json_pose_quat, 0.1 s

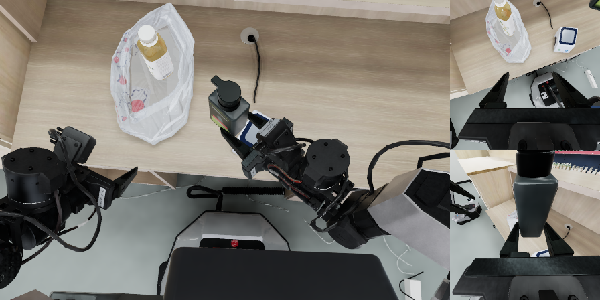R 337 11 279, 66 73 -19, 74 -67 0, 43. L 269 235 265, 62 -30 -72, -40 -91 3, 87. Camera 156 26 837, 23 1 -97, 2 -100 0
{"right": {"position": [0.337, 0.011, 0.279], "rotation": [0.260, -0.705, -0.314, -0.581], "gripper": 0.043}, "left": {"position": [0.269, 0.235, 0.265], "rotation": [0.089, 0.910, -0.186, 0.360], "gripper": 0.087}}

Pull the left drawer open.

{"right": {"gripper": 0.000}, "left": {"position": [0.260, 0.297, 0.223], "rotation": [0.052, 0.935, -0.130, 0.325]}}
